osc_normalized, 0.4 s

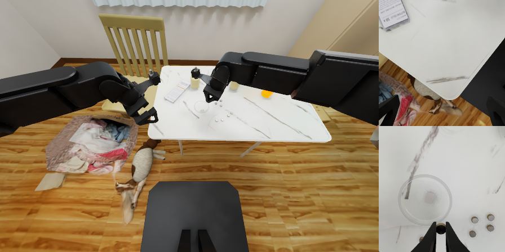R 577 -59 74, 9 19 -98, 88 -48 -1, 10. L 484 171 121, 19 -28 -94, -82 -57 0, 99. Base. Camera 218 24 468, 50 0 -87, 0 -100 0

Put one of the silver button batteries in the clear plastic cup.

[-0.062, 0.229, -0.042, 0.034, -0.017, 0.028, 0.92, 0.000, 0.000, 0.000, 0.000, 0.000, 0.000, -0.99, 0.000, 0.000, 0.000]
